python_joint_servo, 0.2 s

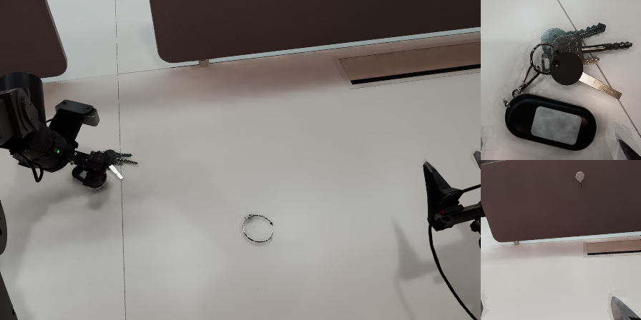R joints 1 1 2 4 -6 8, 244 -277 181, 99 14 3, 14 -98 -13, 88. L joints 3 117 87 -38 13 32, 468 278 37, 33 -23 -92, -53 -85 1, 88. Camera -113 104 683, 64 -13 -75, -20 -98 0
right.servo_j([0.022, 0.018, 0.032, 0.067, -0.111, 0.134])
right.gripper.move(0.088)
left.servo_j([0.044, 2.040, 1.519, -0.660, 0.228, 0.562])
left.gripper.move(0.088)

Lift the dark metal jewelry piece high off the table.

left.servo_j([0.039, 2.056, 1.498, -0.612, 0.225, 0.555])
